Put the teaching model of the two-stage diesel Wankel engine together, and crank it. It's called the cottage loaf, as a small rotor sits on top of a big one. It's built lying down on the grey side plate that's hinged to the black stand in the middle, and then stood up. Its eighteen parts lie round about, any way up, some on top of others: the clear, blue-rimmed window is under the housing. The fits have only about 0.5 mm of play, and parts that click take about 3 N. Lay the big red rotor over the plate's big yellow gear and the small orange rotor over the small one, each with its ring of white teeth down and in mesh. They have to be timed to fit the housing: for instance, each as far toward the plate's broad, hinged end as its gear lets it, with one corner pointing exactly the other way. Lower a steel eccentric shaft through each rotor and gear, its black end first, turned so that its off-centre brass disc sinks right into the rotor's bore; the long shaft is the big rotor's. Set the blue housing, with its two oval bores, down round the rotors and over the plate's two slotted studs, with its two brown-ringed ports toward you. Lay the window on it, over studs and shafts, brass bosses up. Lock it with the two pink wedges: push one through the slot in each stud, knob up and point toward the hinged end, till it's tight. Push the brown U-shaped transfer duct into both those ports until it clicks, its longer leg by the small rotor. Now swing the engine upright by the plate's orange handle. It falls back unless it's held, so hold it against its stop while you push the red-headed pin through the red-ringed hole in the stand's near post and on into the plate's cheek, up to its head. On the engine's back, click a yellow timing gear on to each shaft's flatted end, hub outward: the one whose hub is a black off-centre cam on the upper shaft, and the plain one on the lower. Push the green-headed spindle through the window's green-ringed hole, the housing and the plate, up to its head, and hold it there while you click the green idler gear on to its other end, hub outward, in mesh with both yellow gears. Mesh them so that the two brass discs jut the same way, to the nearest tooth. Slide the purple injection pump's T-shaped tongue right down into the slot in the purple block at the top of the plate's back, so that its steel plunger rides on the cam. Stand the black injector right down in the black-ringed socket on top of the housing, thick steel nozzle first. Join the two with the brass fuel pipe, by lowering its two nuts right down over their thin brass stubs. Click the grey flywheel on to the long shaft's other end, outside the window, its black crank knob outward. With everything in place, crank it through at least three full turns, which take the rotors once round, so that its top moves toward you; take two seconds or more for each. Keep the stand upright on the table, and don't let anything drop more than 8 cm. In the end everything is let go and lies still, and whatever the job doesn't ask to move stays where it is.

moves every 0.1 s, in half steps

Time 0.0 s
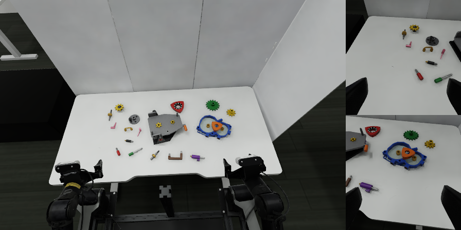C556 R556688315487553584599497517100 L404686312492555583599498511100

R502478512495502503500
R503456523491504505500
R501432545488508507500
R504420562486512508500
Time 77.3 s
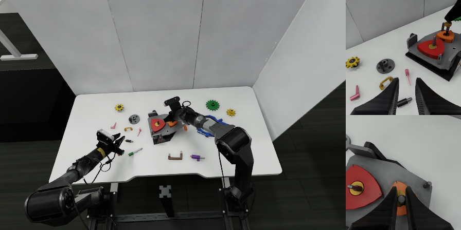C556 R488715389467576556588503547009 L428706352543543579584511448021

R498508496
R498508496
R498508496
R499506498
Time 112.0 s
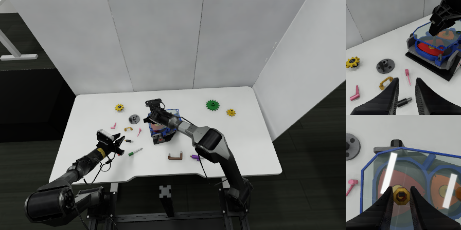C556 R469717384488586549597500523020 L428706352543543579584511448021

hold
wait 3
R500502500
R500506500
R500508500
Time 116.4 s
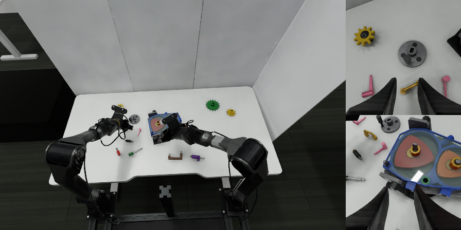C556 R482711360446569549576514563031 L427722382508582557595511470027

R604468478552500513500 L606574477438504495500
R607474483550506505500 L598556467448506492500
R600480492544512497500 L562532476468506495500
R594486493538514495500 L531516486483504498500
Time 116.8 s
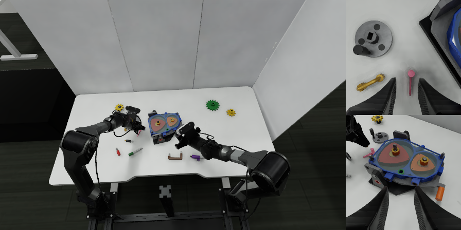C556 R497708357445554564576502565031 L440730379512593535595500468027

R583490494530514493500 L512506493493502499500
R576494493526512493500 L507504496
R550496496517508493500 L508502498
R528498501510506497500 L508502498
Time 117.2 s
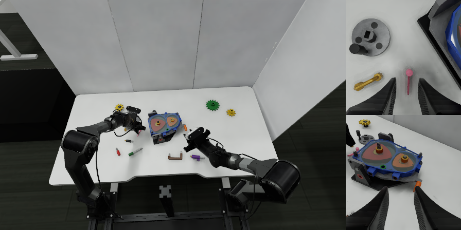C556 R508707355450545574579489560031 L441731379512594533595499468027

R513498502 L505502497
R508500502 L504502498
R507502501
R507502501
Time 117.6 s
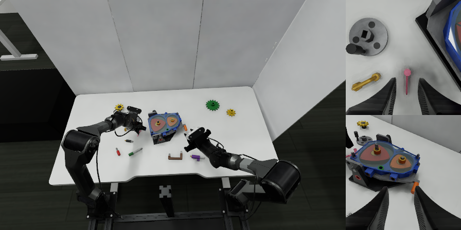C556 R509706356451544575580489559031 L441731378512594532594499467027

R506502499
hold
hold
hold
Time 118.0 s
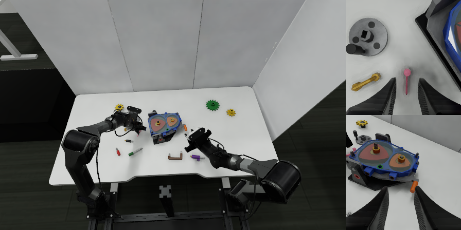C556 R509706355451544576580488558031 L441731378512594532594499467027

hold
L501516506
L504528512
L505530513
L505526518
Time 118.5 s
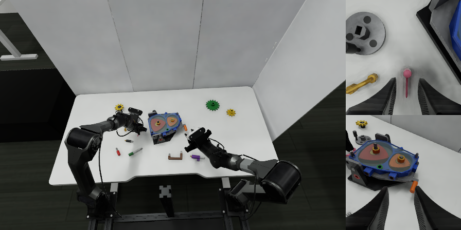C556 R510706356452544576580488558031 L442736379511595530594499467027

L506520520506500499500
L505516518506500499500
L504514516506500499500
L504512516
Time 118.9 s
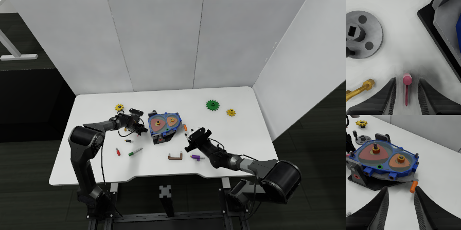C556 R510706356452544576580488558031 L442739380512595530594499467027

L503508514
L503508514
L504508516
L503506514
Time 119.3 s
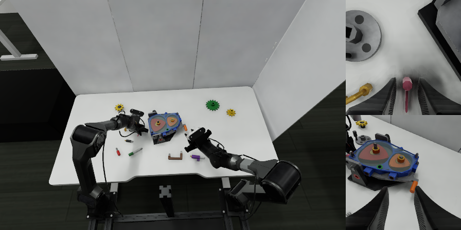C556 R510706356452544576580488558031 L442741381512595530594499467027

L502500512
L503498510506500499493
L502496508506500499493
L500496509
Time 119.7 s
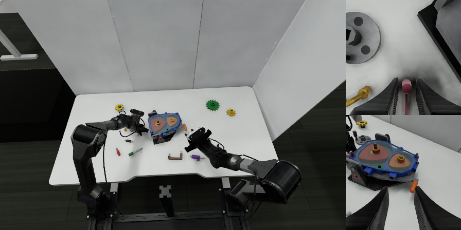C556 R510706356452544576580488558031 L443742381512594531594499467021

L499498507
L500498504
hold
L500500500500500500480
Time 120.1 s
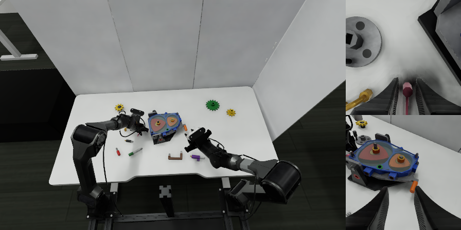C556 R510706356452544576580488558031 L443741382512594533594499467021

L499500498500500500480
L499500498500500500491
L499502498498500501491
L499502498498500501491
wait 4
L499480498
L501460497
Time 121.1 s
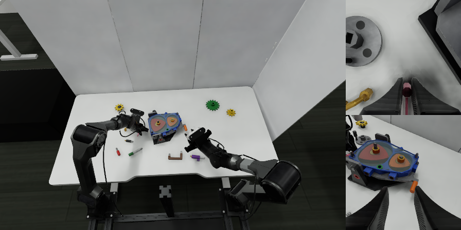C556 R510706356452544576580488558031 L443741382512594533594499467010

L515434490504514503491
L531414486508528507491
L555404475513550511491
L569402467515564515491
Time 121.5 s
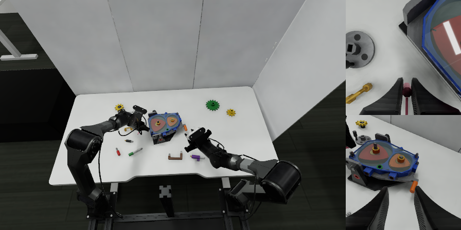C556 R510706356452544576580488558031 L448729378514593533587504451010

L582406467513574516491
L589410468513576516491
L599430476507578510491
L607450479500578504491
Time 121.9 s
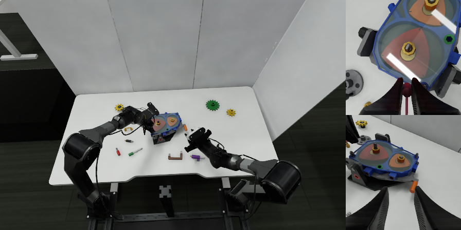C556 R510706356452544576580488558031 L463716374521593531558514420010

L603492485489570497491
L595528487480564493491
L556550486479546491491
L521554484481532490491
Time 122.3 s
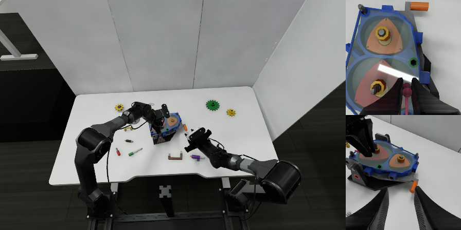C556 R510706356452544576580488558031 L477720372532594513528504404010

L504532491489516492491
L496514497493506495491
L496504497
L498502496
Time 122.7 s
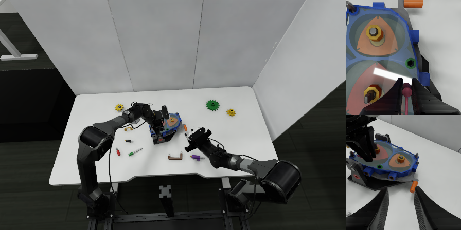C556 R510706356452544576580488558031 L477723372535593509524501403010

hold
hold
hold
hold
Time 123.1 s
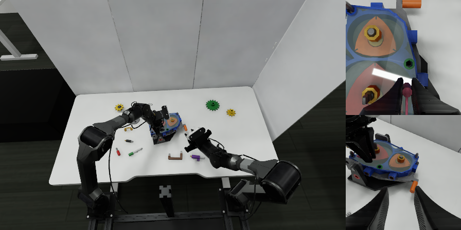C556 R510706356452544576580488558031 L477723371535593508524500403010

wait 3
L500498500
L499498498503500501491
L495498498
L491498496
L491498496
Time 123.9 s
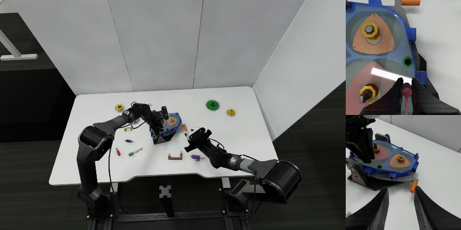C556 R510706356452544576580488558031 L476724371535593507524499403010

L494496497
L496494500
L497494499
L497494499
L497494499
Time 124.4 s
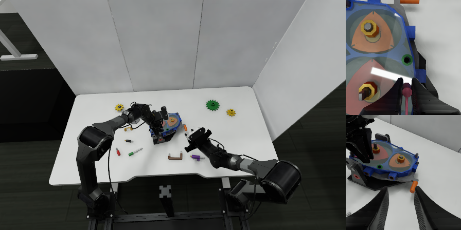C556 R510706356452544576580488558031 L476724370535594507524499403010

L498496501
hold
hold
hold
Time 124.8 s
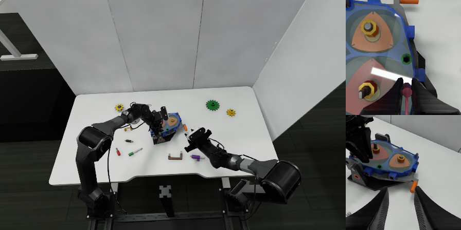C556 R510706356452544576580488558031 L476723370535593508524499403010

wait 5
L504502503
L508502502
L504502503
L496502502
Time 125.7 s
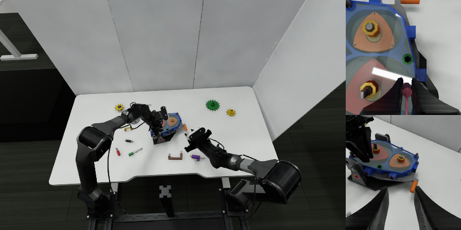C556 R510706356452544576580488558031 L476723371535593508524500403010

L496502502
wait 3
L497502499
L496502500
L493502499
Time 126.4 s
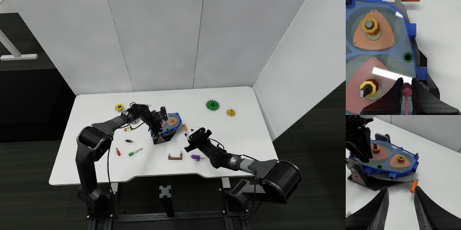C556 R510706356452544576580488558031 L475724371534594508524500403010

L493500499
L490500499
L489500497
L491498496
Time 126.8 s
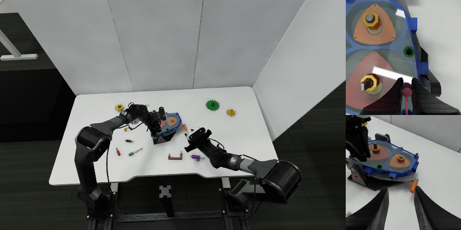C556 R510706356452544576580488558031 L473724370534594508524500403010

L489498497
L488500495
L489500497
L489500497
